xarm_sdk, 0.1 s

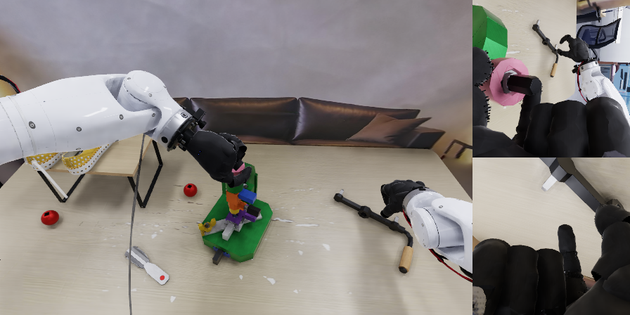R 517 -442 69, 13 17 -98, -80 59 0, 28, tips -44 -128 196, -23 -159 195, -42 -128 96, -29 -131 86, -8 -124 83. L 495 -13 278, 50 -36 -79, -58 -82 0, 43, tips -25 123 204, -15 174 190, -28 134 93, -16 135 89, 2 128 78. Camera 83 -17 686, 72 1 -69, 1 -100 -1
right.set_servo_cartesian([517.3, -442.4, 69.2, -180.0, 12.4, -126.4])
right.set_gripper_position(257)
right.move_thumb(-43.6, -128.0, 195.7)
right.move_index(-22.9, -159.1, 195.5)
right.move_middle(-42.2, -128.0, 96.2)
right.move_ring(-28.7, -131.2, 86.3)
right.move_little(-8.1, -123.9, 83.5)
left.set_servo_cartesian([495.0, -12.5, 278.3, 179.9, -37.9, -35.3])
left.set_gripper_position(381)
left.move_thumb(-25.2, 123.2, 203.5)
left.move_index(-15.4, 174.3, 189.8)
left.move_middle(-28.2, 133.7, 93.0)
left.move_ring(-15.9, 135.1, 89.2)
left.move_little(2.2, 127.8, 77.7)

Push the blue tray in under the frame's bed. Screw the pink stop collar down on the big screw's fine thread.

right.set_servo_cartesian([517.2, -442.4, 69.1, -180.0, 12.4, -126.4])
right.set_gripper_position(279)
right.move_thumb(-42.9, -128.6, 195.5)
right.move_index(-22.4, -158.4, 195.0)
right.move_ring(-28.8, -131.3, 86.2)
left.set_servo_cartesian([497.0, -9.5, 280.3, 180.4, -38.3, -27.6])
left.set_gripper_position(0)
left.move_index(-15.5, 174.4, 189.8)
left.move_middle(-28.4, 133.9, 92.9)
left.move_ring(-16.0, 135.2, 89.2)
